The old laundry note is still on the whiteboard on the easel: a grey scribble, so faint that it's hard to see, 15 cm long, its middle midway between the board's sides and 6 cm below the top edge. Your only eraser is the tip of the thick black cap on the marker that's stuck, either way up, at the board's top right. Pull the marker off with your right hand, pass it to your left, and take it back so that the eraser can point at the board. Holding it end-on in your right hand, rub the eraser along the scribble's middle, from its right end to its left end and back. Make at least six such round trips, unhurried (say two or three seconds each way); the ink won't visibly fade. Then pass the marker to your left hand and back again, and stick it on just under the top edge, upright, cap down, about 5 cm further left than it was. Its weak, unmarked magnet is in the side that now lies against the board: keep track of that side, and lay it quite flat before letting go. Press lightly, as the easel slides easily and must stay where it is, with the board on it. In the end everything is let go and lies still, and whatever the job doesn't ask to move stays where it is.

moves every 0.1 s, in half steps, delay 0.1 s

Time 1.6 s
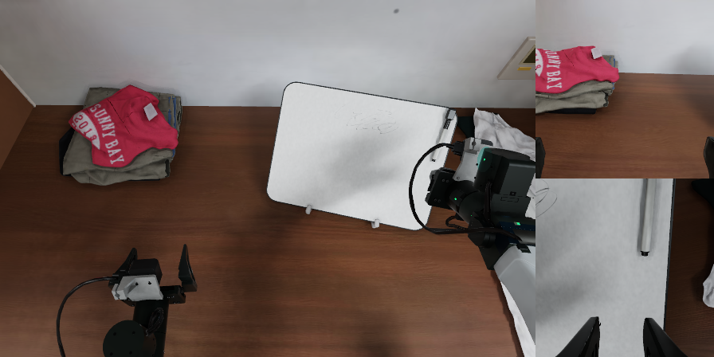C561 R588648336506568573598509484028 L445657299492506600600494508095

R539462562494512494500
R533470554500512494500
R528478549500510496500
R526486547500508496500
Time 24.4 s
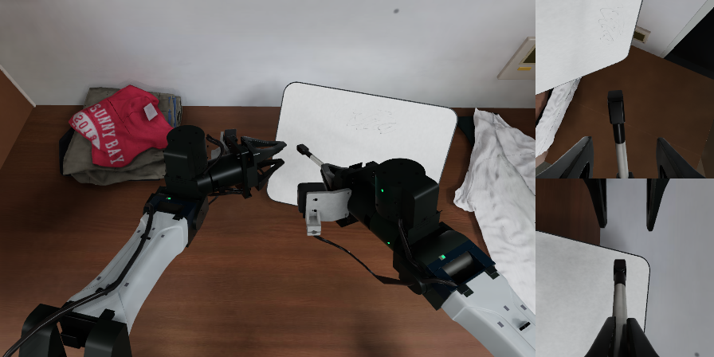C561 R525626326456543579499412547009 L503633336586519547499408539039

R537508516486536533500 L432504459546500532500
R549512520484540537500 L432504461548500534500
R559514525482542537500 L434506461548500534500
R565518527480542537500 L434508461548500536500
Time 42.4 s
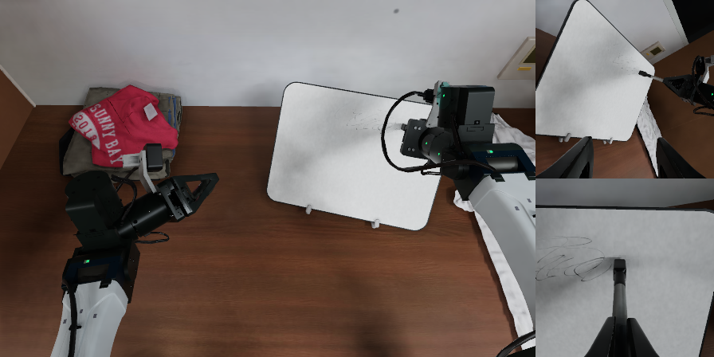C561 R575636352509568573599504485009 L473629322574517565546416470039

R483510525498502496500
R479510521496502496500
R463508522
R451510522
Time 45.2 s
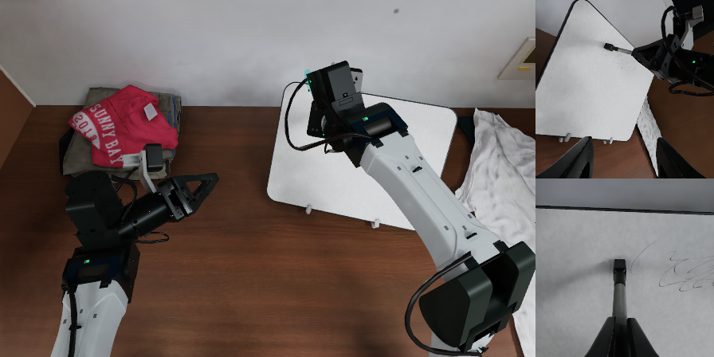C561 R534638363509568573599503485009 L473629322574517565546416470039

R547504488
R554504489
R555506487
R555506487
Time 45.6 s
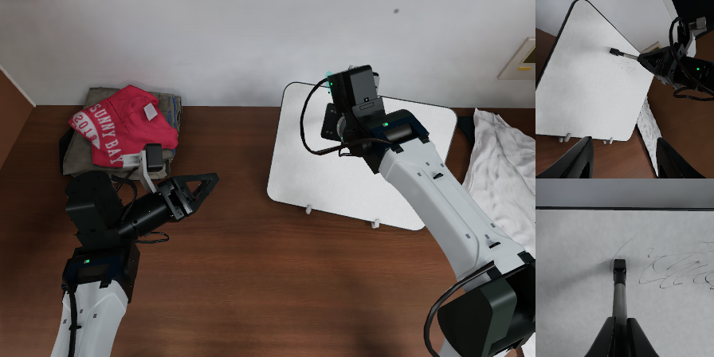C561 R542638360508568573599505484009 L473629322574517565546416470039

R555508487
R553508487
R553508487496500496500
R553508487496500496500
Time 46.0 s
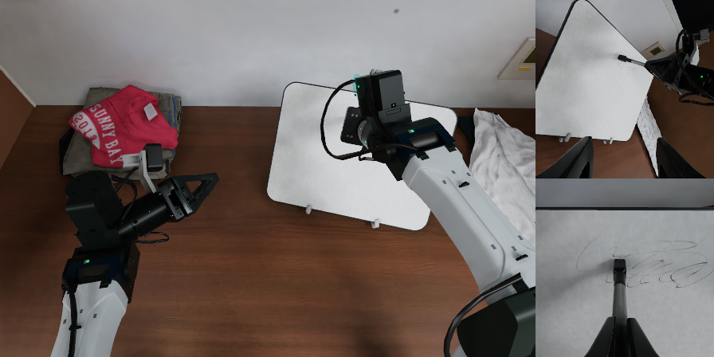C561 R551638358508568572599505484009 L473629322574517565546416470039

R554508489
R553508487
R553508487
R553508487
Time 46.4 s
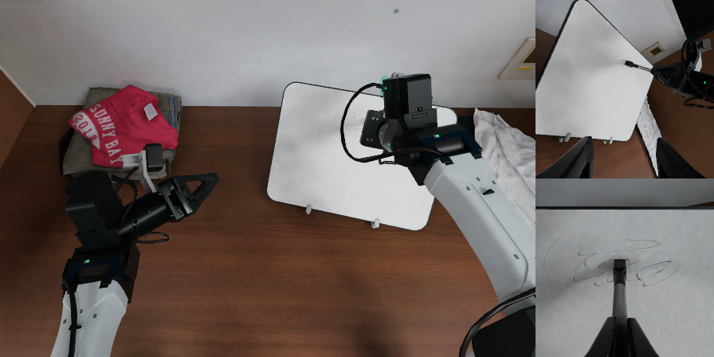C561 R560638356508569572599505484009 L473629322574517565546416470039

R552508490
R550510490
R534510492
R530510493
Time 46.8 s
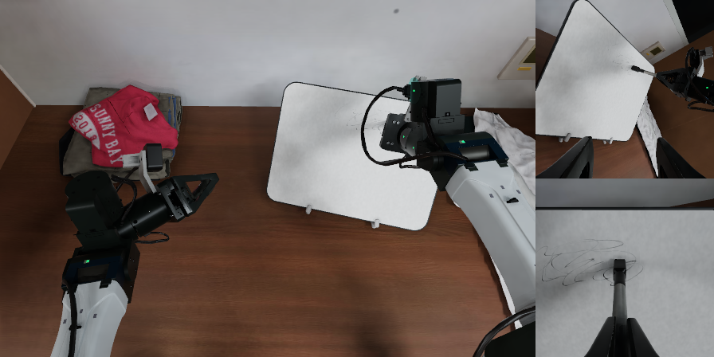C561 R569638354509569572599505484009 L473629322574517565546416470039

R528508493
R528508493
R524506495
R518506497
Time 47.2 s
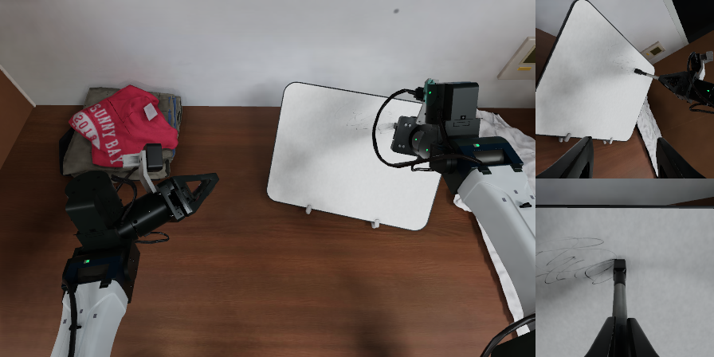C561 R572638353508569572599505484009 L473629322574517565546416470039

R512496493500498498500
R510488492504498498500
R508488490
R504492492
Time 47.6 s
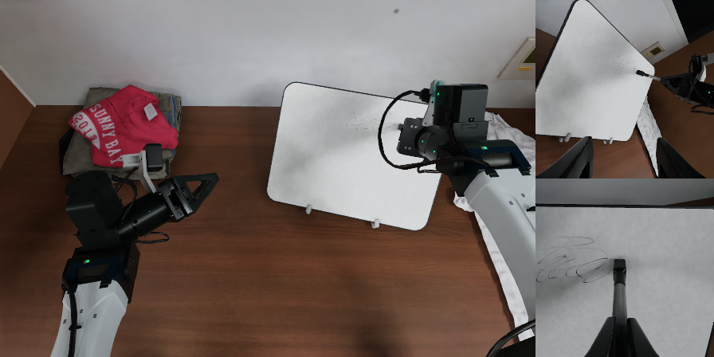C561 R574637352508568573599504485009 L473629322574517565546416470039

R502498494
R502502496
R502502498
hold
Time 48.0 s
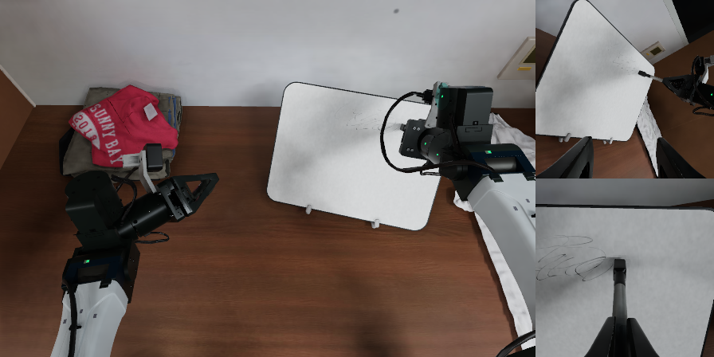C561 R575637351508568573599504485009 L473629322574517565546416470039

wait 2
R495500512500502498500
R489500525498502496500
R489502527
R489504531
R483510525496502496500
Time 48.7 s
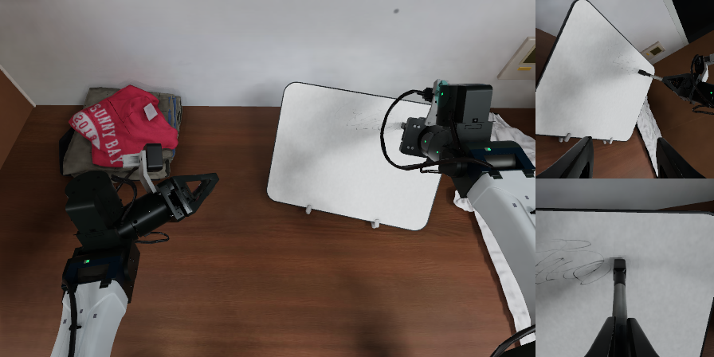C561 R575637353509568573599503484009 L473629322574517565546416470039

R479512523
R463510522
R451512522496502498500
R439510525
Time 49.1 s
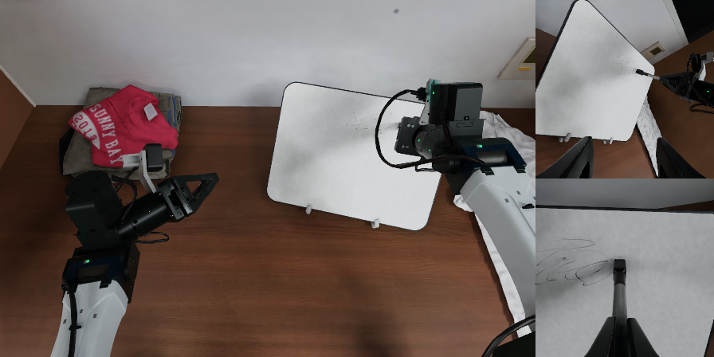C561 R571637354510568572599501485009 L473629322574517565546416470039

R437512525
R439512525
R439512525
R439512527
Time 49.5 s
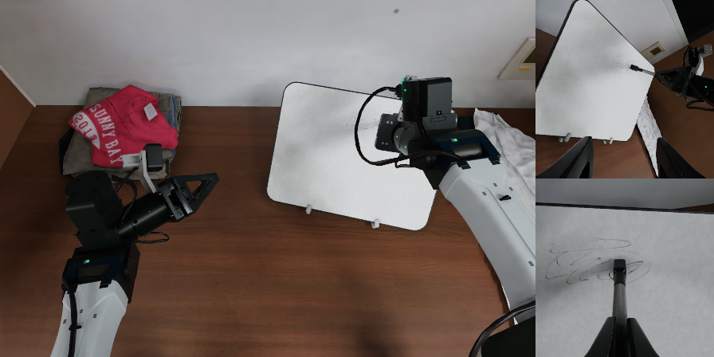C561 R562638356510569572599501486009 L473629322574517565546416470039

R437512527
R437514525
R437514523
R437516523
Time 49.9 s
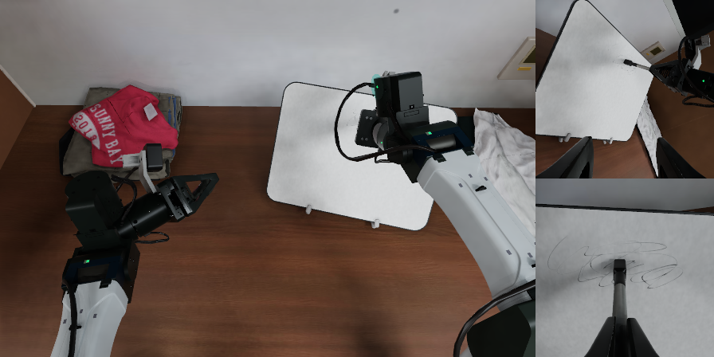C561 R554637358510569572599501486009 L473629322574517565546416470039

R437516525
R437516525
R437516523
R437518521
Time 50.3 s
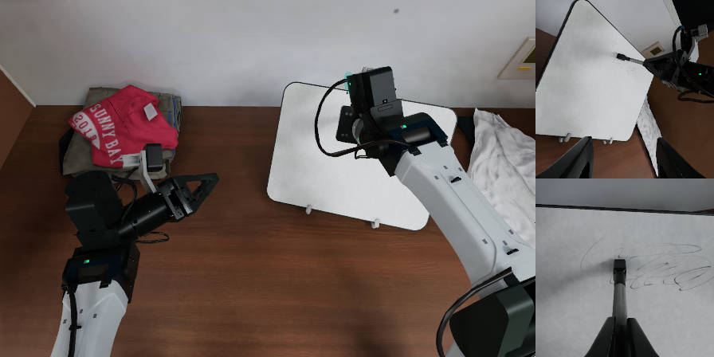C561 R545637360510569572599501486009 L473629322574517565546416470039

R437518521
R437518521
R439518521
R451518518
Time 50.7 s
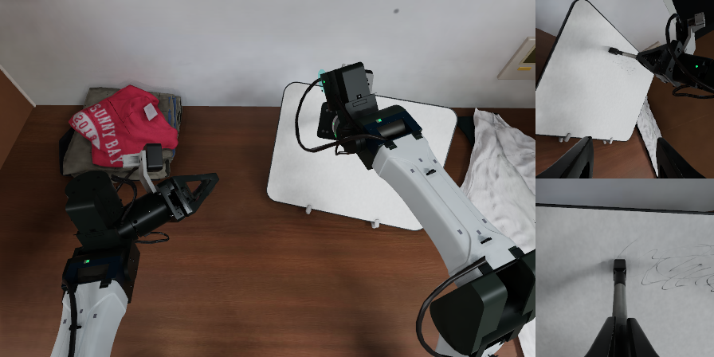C561 R536637362510569572599501486009 L473629322574517565546416470039

R463520516
R483512511500504502500
R494506506500504504500
R502504502
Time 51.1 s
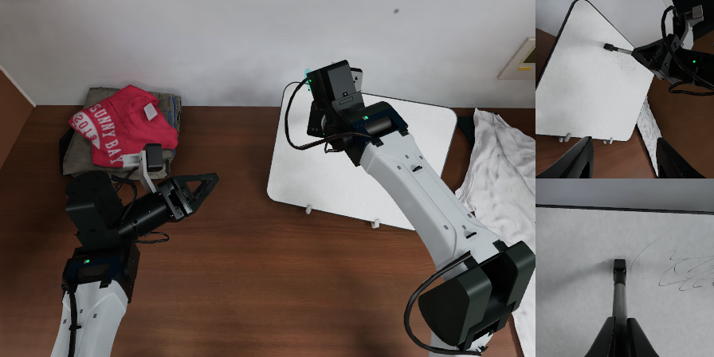C561 R534637363510569572599501485009 L473629322574517565546416470039

R508502500
R520504495
R534504490
R549504488
R555504487
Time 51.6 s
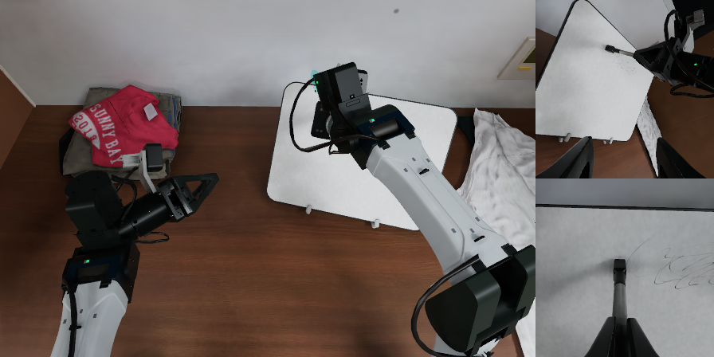C561 R537638361508569572599504485009 L473629322574517565546416470039

R558506489
R555508487
R553508487
R553508487
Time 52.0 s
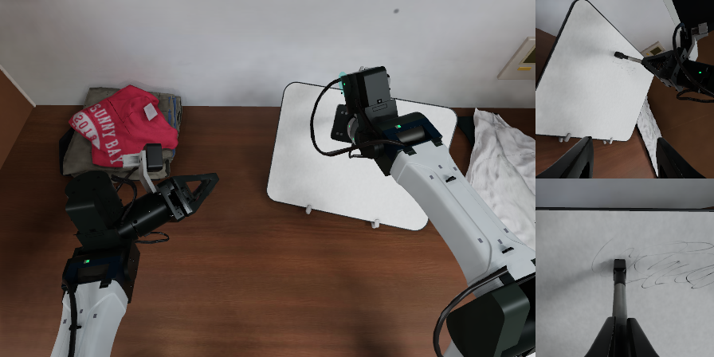C561 R547637359509569572599505484009 L473629322574517565546416470039

R553508487
R553510487
R553510487
R551510488
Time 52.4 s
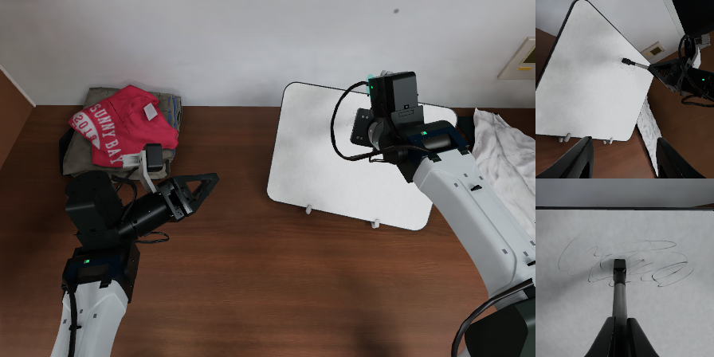C561 R556637357509568572599505484009 L473629322574517565546416470039

R552510490
R552510490
R551510488
R551510488
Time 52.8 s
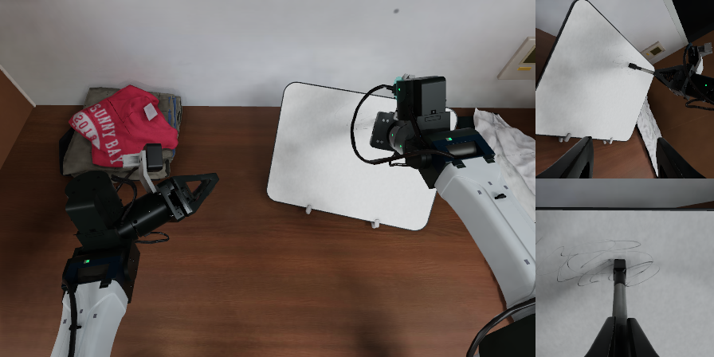C561 R565637355509568572599505484009 L473629322574517565546416470039

R534510492
R528510495
R526510495
R528508493
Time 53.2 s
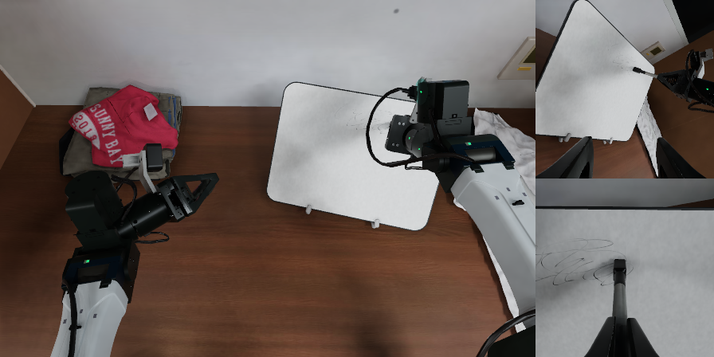C561 R570638354509569572599505484009 L473629322574517565546416470039

R524506495
R518506497
R512498493500498498500
R510490490502498500500
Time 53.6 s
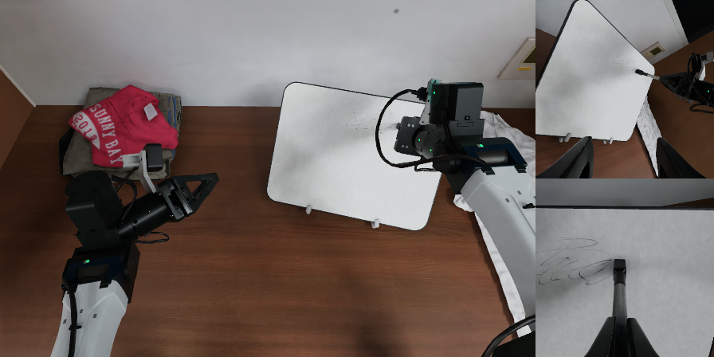C561 R574638353509569572599504484009 L473629322574517565546416470039

R506490490
R504492492
R502500494
R502504496
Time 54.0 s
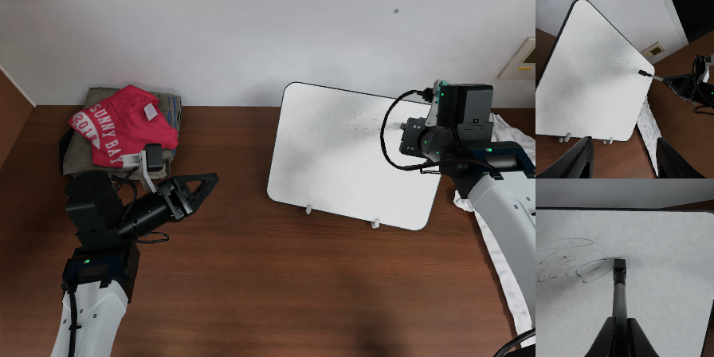C561 R575636351508568573599504485009 L473629322574517565546416470039

R500504498
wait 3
R495500512500502496500
R489502525
R489502529
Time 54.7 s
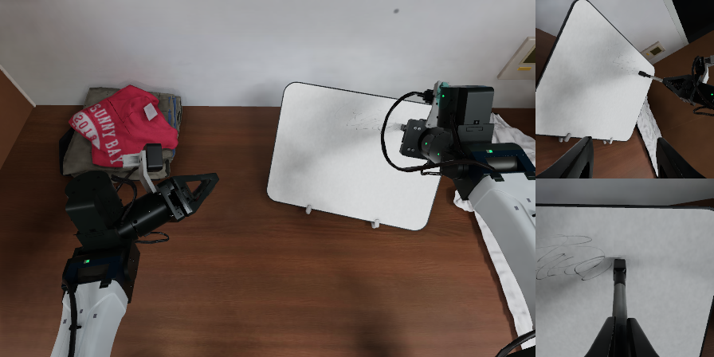C561 R575637351509568573599504484009 L473629322574517565546416470039

R487504531
R483506527498502496500
R477506525
R463506526498502496500
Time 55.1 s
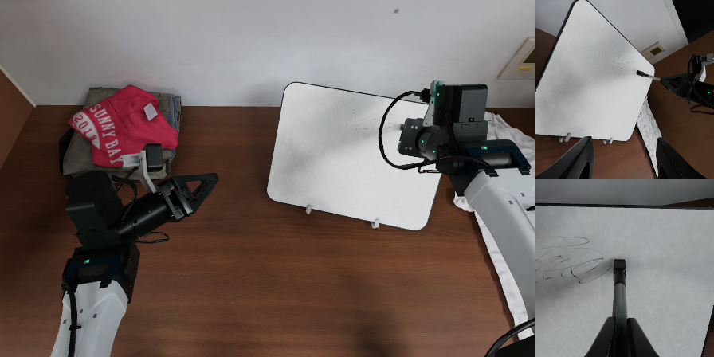C561 R574638353510568572599502484009 L473629322574517565546416470039

R451510524
R441510525
R439512525
R441512525
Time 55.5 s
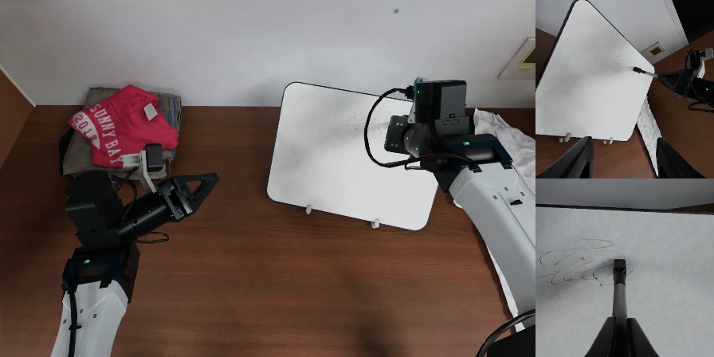C561 R567637355510568572599501486009 L473629322574517565546416470039

R441512527
R439512525
R437512525
R437514525
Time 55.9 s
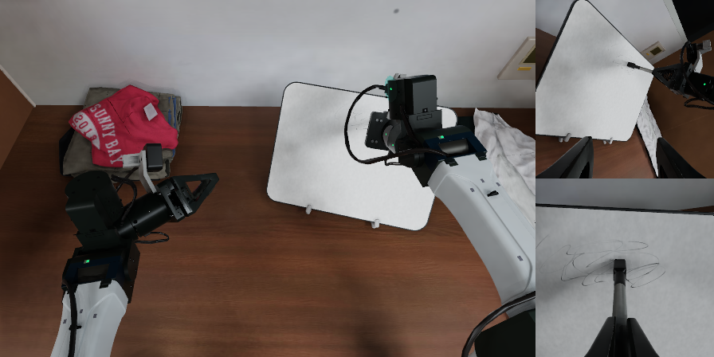C561 R558637357510568572599500486009 L473629322574517565546416470039

R439514525
R439514525
R439514525
R437516525
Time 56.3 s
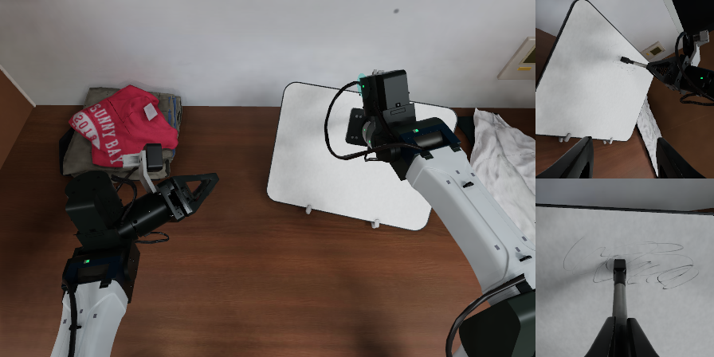C561 R549637359510569572599500486009 L473629322574517565546416470039

R437516523
R437518521
R435518523
R437518521
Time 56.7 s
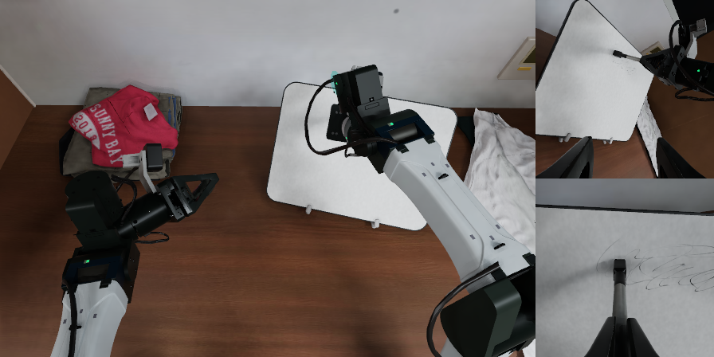C561 R539637361510569572599500486009 L473629322574517565546416470039

R439520521
R453520518
R463520516
R483512511500504502500
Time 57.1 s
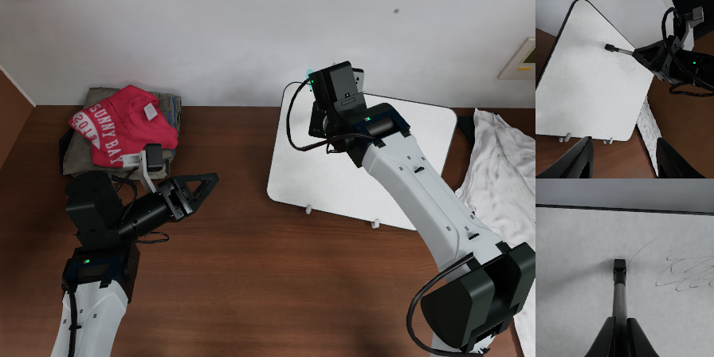C561 R534637363510569572599501485009 L473629322574517565546416470039

R494506506500504504500
R502506502
R508502500500502506500
R520504495
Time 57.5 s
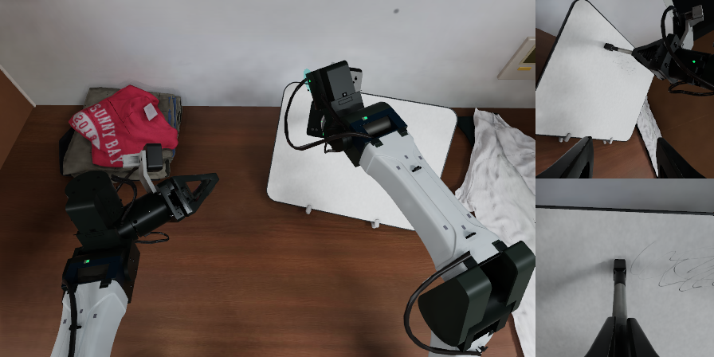C561 R534637363510568572599502485009 L473629322574517565546416470039

R536504490
R549506488
R555506487
R555506487
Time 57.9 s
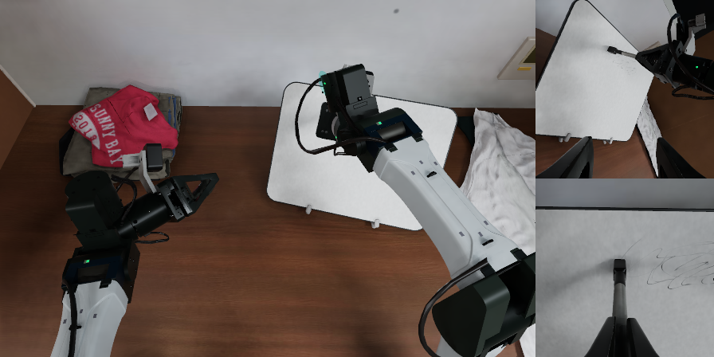C561 R540638361508568573599505485009 L473629322574517565546416470039

R555508487496500496500
R554508489
R554508489
R554508489
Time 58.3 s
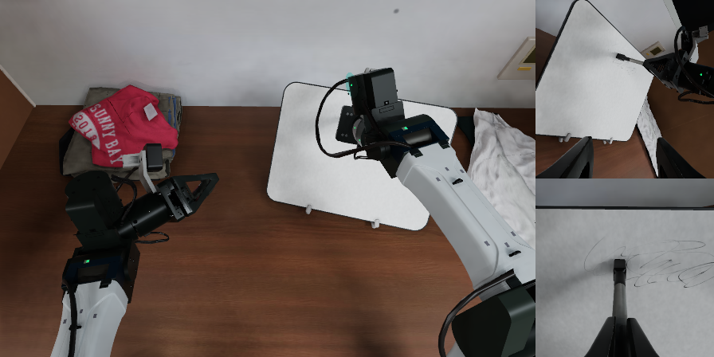C561 R549637359508569572599505484009 L473629322574517565546416470039

R555508487
R553510487
R553510487
R552510490
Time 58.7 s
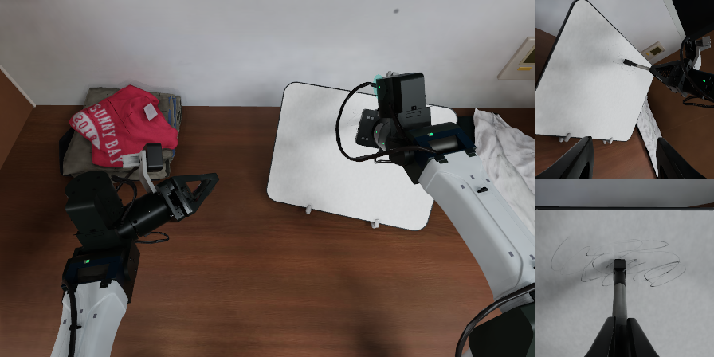C561 R558638357508569572599505484009 L473629322574517565546416470039

R552510490
R551510488
R551510488
R536510492
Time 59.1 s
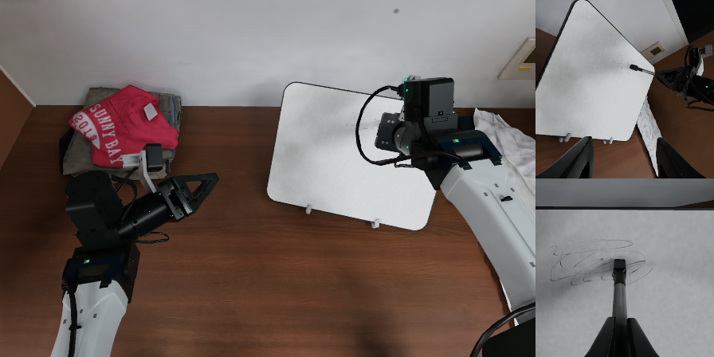C561 R567638355508569572599505484009 L473629322574517565546416470039

R530510495
R526510495
R528508493
R524506495
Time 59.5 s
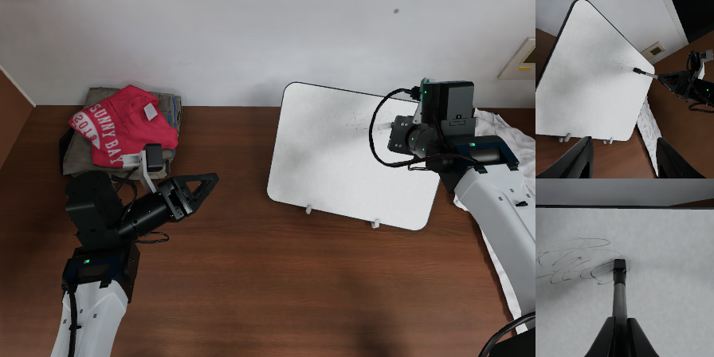C561 R571638353508569572599505484009 L473629322574517565546416470039

R520506497
R514498495500500498500
R510490492502500498500
R506490490
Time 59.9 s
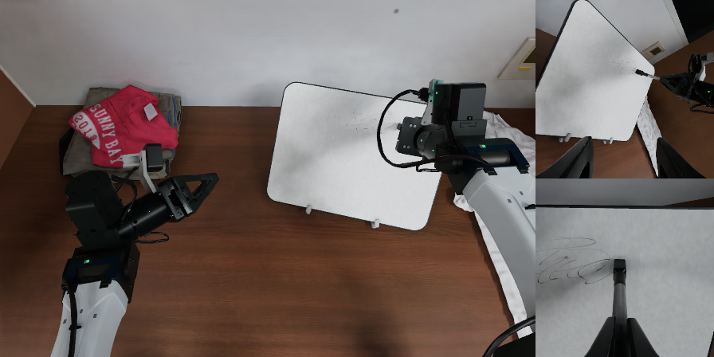C561 R574637353508569572599504484009 L473629322574517565546416470039

R506492490
R504498494
R504502496
R502504498
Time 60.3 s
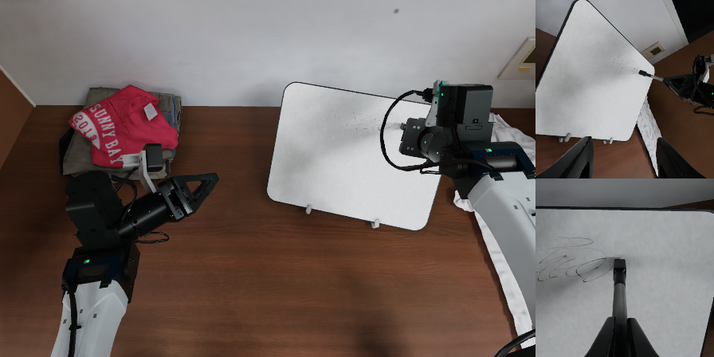C561 R574636351509568573599504485009 L473629322574517565546416470039

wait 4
R491502512500498500500
R481502525
R481504527
R485504531498500498500
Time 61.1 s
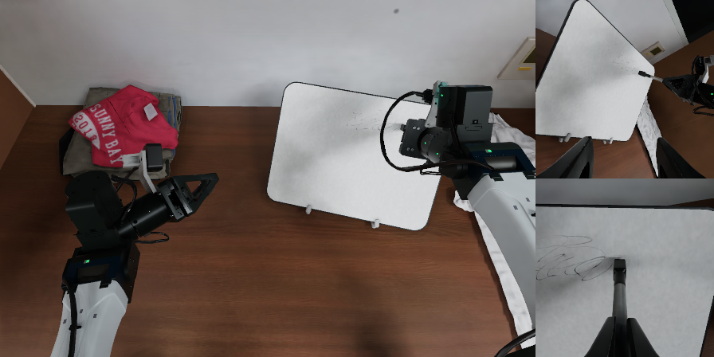C561 R575637352509568573599504485009 L473629322574517565546416470039

R483508529
R481508525498502496500
R467510522498502496500
R453510524496502496500
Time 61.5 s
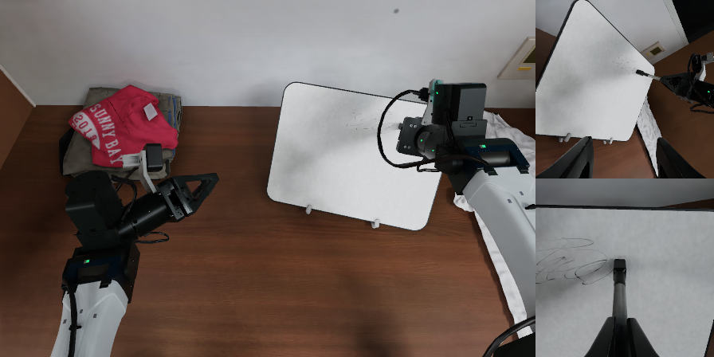C561 R573638353510568572599502485009 L473629322574517565546416470039

R441510525
R437512525
R437512525
R439512525
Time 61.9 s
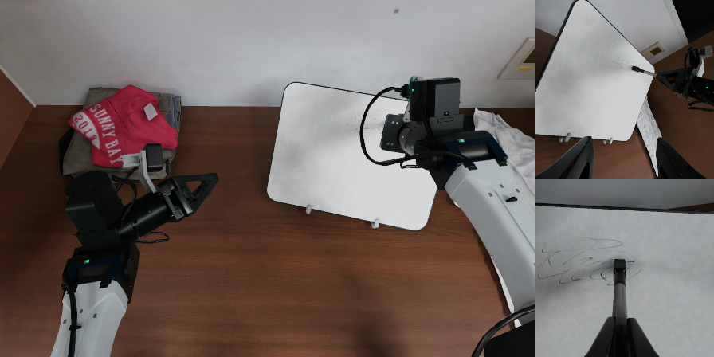C561 R565637355510569572599501486009 L473629322574517565546416470039

R439512527498506500500
R439512525498506500500
R437514525
R437514525
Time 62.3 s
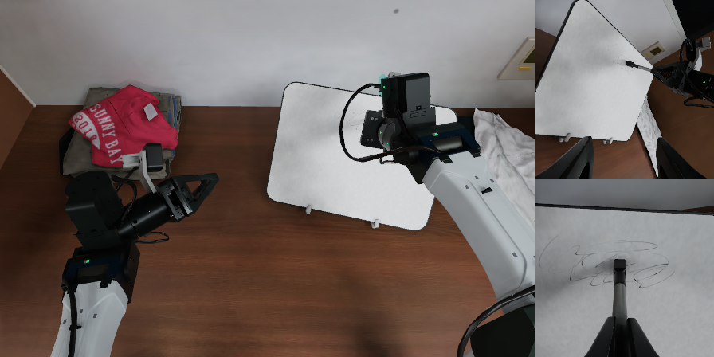C561 R556637357510569572599501486009 L473629322574517565546416470039

R437514525
R437516523
R437516523
R437518523
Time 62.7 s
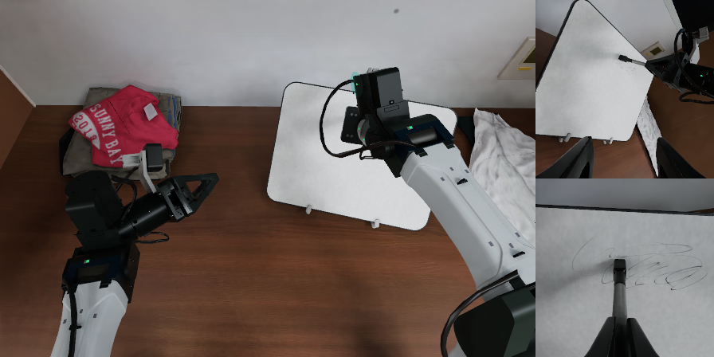C561 R547637360510569572599501486009 L473629322574517565546416470039

R435518523
R435518521
R437520521
R439520521
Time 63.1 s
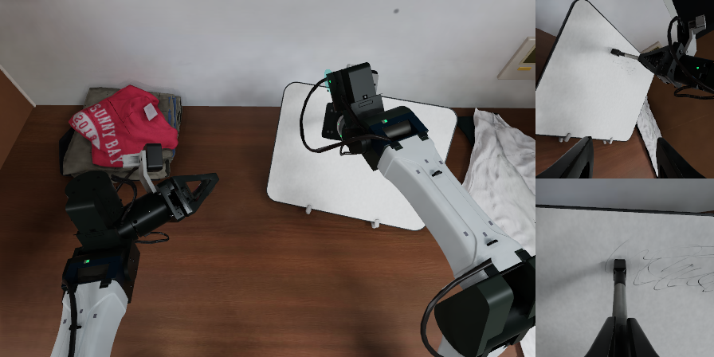C561 R538637362510569572599501486009 L473629322574517565546416470039

R451520518
R461520514
R480514509500504502500
R494508504500504504500
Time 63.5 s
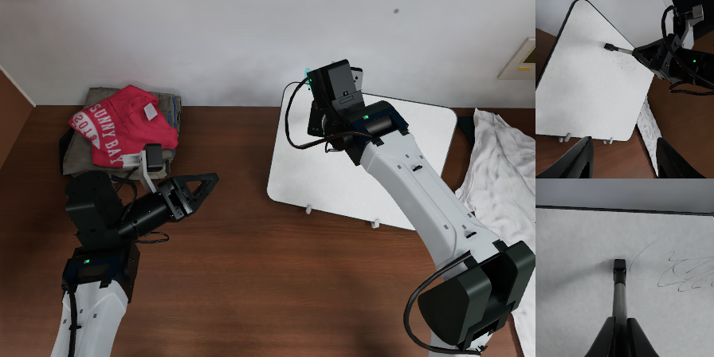C561 R534637363510569572599501485009 L473629322574517565546416470039

R502506502
R508504498500502506500
R520506493
R535506488
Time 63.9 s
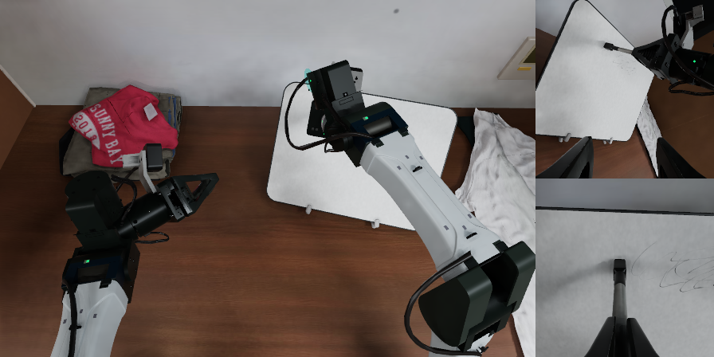C561 R534637363509568573599503485009 L473629322574517565546416470039

R547506488
R553506487
R555506487
R553508487496500496500
